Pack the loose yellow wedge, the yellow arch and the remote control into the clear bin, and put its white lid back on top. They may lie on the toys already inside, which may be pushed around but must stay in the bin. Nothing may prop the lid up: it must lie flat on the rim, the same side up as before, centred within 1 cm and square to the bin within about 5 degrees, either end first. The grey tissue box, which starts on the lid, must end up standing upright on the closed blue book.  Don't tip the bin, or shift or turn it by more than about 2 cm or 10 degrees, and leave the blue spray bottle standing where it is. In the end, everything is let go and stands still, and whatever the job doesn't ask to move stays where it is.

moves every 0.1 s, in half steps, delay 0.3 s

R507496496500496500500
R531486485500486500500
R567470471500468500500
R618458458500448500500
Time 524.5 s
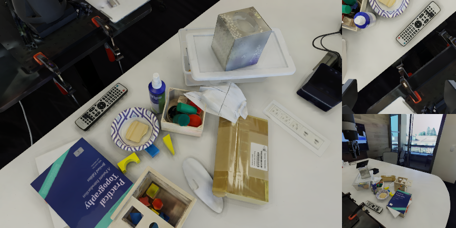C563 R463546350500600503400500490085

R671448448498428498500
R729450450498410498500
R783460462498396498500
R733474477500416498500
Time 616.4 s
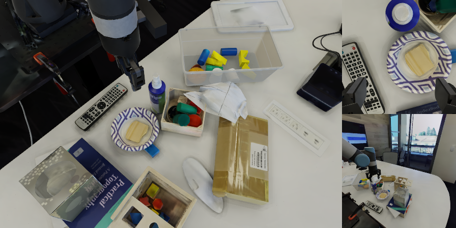C563 R474609331498600501556502417068

R396516537502466500500
R408516537502470500500
R422514536502474500500
R437514532500478502500
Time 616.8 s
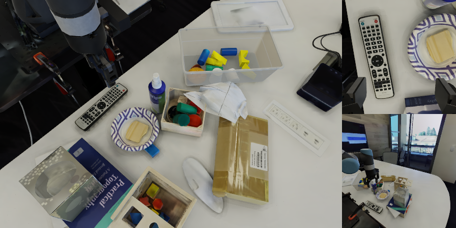C563 R458611334498600502569503427068

R451510527500482502500
R466508522500486500500
R477506515500492500500
R486504511
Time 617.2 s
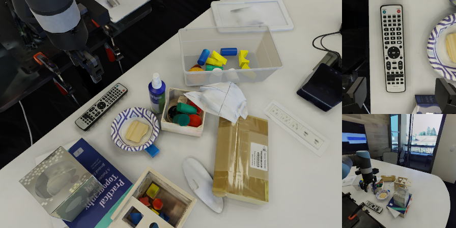C563 R450613338498600502576503435068

R493502508
R495502505
R497502505
hold
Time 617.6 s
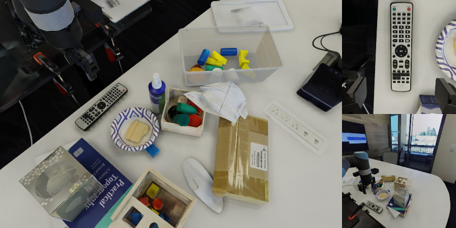C563 R447613339497600502578503438068

hold
hold
hold
hold
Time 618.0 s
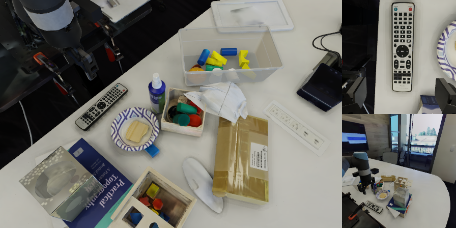C563 R447613340497600502578503438068

hold
R501504496
R502520489
R504544483
R505572476
R505602474
R505626476
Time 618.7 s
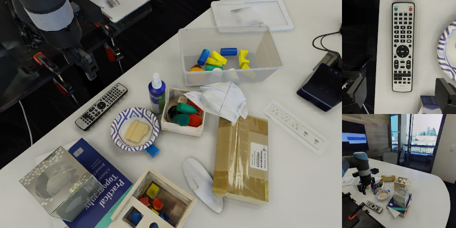C563 R447615339497600502578503438068

R503644485
R501652496
R497652507
R496644517
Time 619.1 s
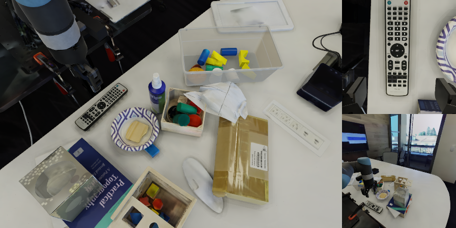C563 R447627336498600502578503438068

R495630526
R494608528
R495580526
R496552519
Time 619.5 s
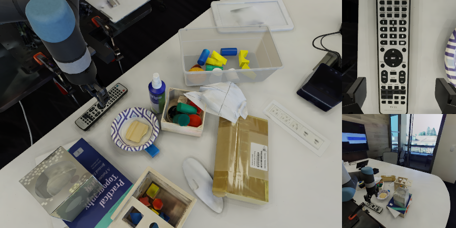C563 R447645336498600502578503438068

R497532513
R498518509
R499510506
R499506504
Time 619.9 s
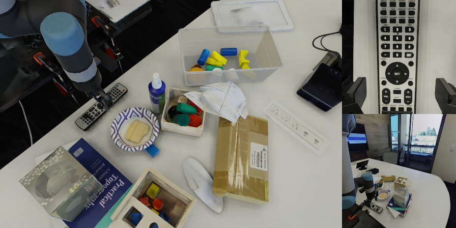C563 R447654339498600502578503438068

R498504502
hold
hold
hold
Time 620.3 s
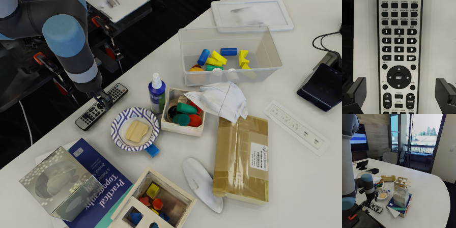C563 R447655339498600502578503438068

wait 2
R500506500
R500512502
R498524502
R498532500
R500538500
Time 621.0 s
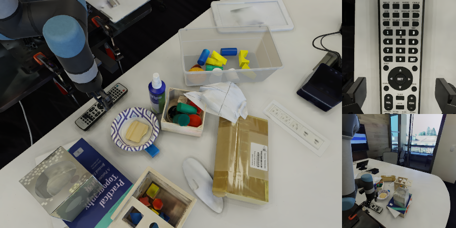C563 R447655340497600502578503438068

R500540498
R500538498
R499530496
R499524496
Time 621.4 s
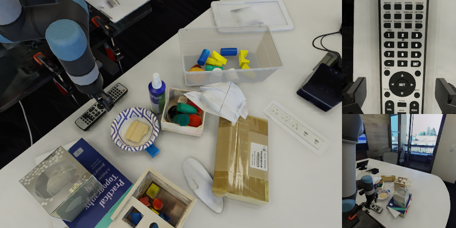C563 R446659340497600503578504438068

R501516496
R501510496
R501506496500500500460
R501504496500500500460
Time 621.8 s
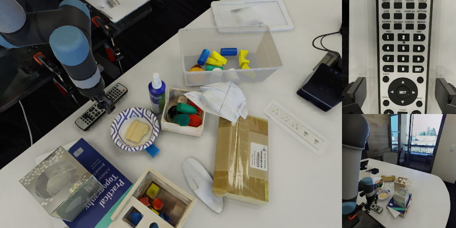C563 R446663340497600503578504438068

R501502496498500500460
hold
R502500498500500500460
R502500500500500500460
